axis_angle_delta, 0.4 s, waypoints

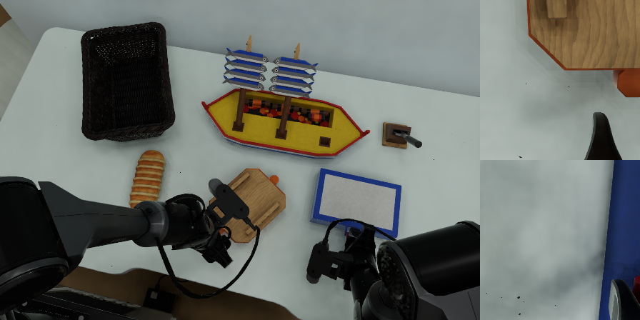R 301 -214 40, 70 0 -71, 71 1 70, 15. L 230 72 65, 12 -8 -99, -57 -82 0, 45. Camera 116 -16 823, 36 8 -93, 23 -97 0

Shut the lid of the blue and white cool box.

right rotation: -0.22 0.91 0.36 0.7; gripper: 1.5
left position: 0.6 -0.1 0.2; rotation: -0.18 -0.62 0.76 0.9; gripper: 4.6
